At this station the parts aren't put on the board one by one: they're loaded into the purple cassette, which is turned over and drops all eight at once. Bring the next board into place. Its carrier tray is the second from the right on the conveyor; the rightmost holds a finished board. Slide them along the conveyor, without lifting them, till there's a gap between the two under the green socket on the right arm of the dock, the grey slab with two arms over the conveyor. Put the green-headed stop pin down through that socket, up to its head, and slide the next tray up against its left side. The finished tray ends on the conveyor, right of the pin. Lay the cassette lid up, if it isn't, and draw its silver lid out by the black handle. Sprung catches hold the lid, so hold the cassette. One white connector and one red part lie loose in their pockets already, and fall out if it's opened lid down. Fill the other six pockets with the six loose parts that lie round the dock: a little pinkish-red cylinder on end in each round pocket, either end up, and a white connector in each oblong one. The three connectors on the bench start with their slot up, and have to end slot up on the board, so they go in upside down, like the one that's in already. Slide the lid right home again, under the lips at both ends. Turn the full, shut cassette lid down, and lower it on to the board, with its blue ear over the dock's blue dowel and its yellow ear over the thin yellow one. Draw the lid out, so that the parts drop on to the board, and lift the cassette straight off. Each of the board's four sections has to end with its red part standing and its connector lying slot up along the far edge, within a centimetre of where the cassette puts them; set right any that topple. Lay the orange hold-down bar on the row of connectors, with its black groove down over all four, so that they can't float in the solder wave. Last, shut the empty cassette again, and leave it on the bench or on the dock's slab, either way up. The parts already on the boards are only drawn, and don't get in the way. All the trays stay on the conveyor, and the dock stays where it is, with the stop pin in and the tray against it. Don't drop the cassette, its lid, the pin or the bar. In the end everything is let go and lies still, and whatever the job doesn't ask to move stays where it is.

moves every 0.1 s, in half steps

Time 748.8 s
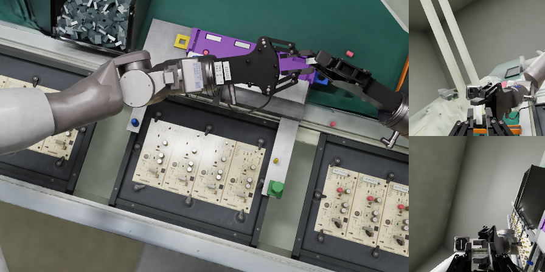C578 R536666317414469541481593532025e611655218 L536665314596473501510534407016e409648281

L500500500500500500490
L500498500500500500491
L501498502502500499493
L500500500500500500495
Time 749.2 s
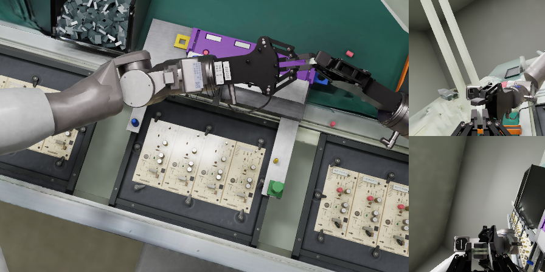C578 R536666317414469540481593531025e611655218 L536665315596473501511534407007e409648281

L500500500500500500495
L500500500500500500495
R501500502500500500516 L500500500500500500504
R501500502500500500516
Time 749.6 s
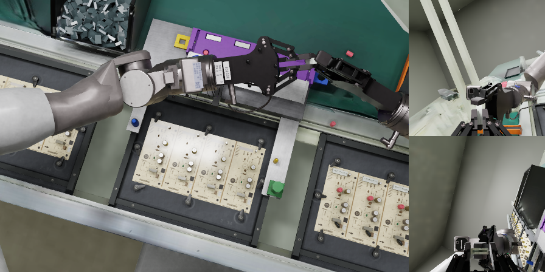C578 R536666317414469541481593531033e611655218 L536665315596473501511534407007e409648281

R501500502500500500512
hold
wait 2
L499500498
R524508483505502497500 L499500498
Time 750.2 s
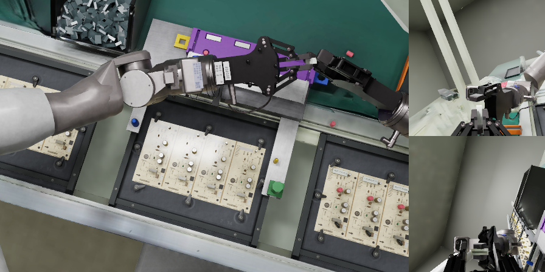C578 R537666317414468540481593532040e611655217 L536665314596473501511534407007e409648281

R548518471511504495500 L500500500
R539520477505504497500
R516512483512506493496 L484512502499500511500
R503502481526510489500 L467524507499500519500
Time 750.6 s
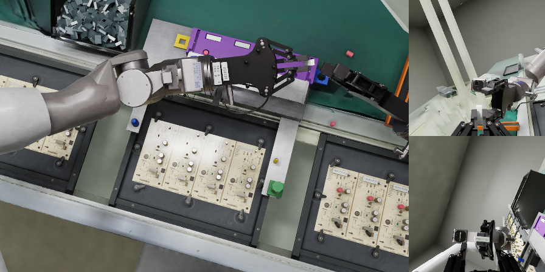C578 R542668313414468541487590542038e613654214 L535667315597478501509534406007e407646280

R500498477534512487492 L476528512497502528500
R496496476534510487494 L498528515495502536500
R492496479534510487492 L510522514498502538500
R491496482533512485495e494514479 L510520514498502538500
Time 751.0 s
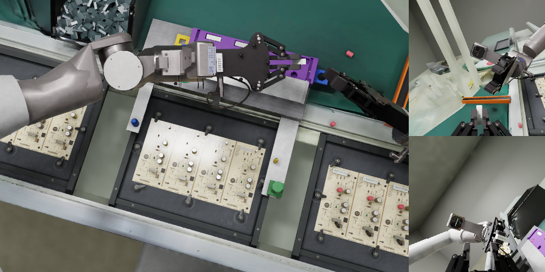C578 R542667309414467539500577564030e613655211 L534674318600504501499532405007e403640281

R483496482533512485493e492516479 L510522514496502538500
R477494485534512487495 L508520514497502536500e503482510
R465494486534510487495 L508520514497504536500e509486512
R460494490536512486500 L511518518497502536500
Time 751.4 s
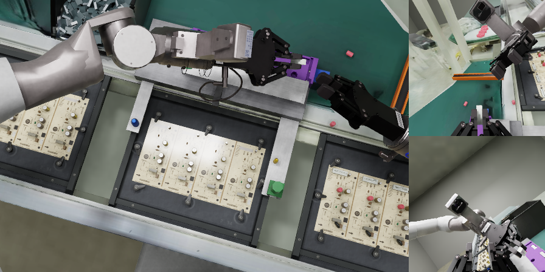C578 R537666306414466539514557581023e612657208 L535681320595532498490526404007e404635284

R450494493536512488500 L515514517497502536500
R445496494534510489500 L514516515497504536500
R435494497534510487500 L514520515496504538500
R430494500534510487500 L513522517496502538500
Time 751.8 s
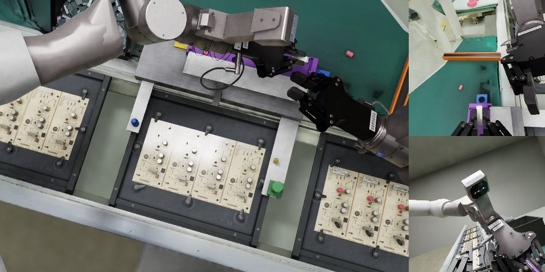C578 R526665306414466537526533591022e608661210 L537686323582556495482519404007e411630290

R425492499534510489500 L513520517497502536500
R425492499534510489500 L512524515498502538500
R425492499536510486500 L513524517498502538500
R430492500532510487500e464528514 L512520515497504534500e569484527
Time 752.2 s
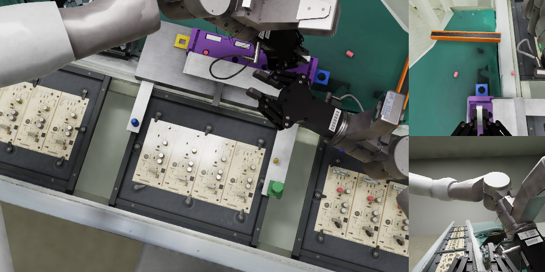C578 R511664307413466535535506593022e603665214 L539692326564576492476510403007e422625296

R454490500521506494500e473522507 L507512512497502521500e548494516
R465492501516506498500 L509506510498500517500
R468498502517506493500 L507508511499500519500
R465498499515504494500 L508510508499502519500
